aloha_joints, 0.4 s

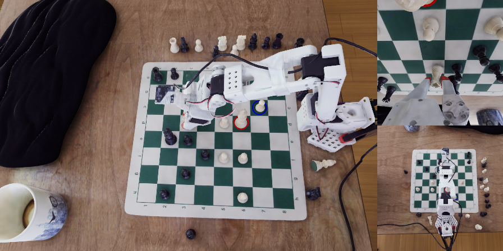R joints 5 13 13 40 91, 271 -21 38, 42 -6 -90, 11 99 -1, 14. Camera 226 196 575, 7 -36 -93, -99 5 -9
[0.083, 0.224, 0.221, 0.694, 1.589, 0.12]

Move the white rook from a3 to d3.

[0.091, 0.229, 0.239, 0.672, 1.588, 0.07]
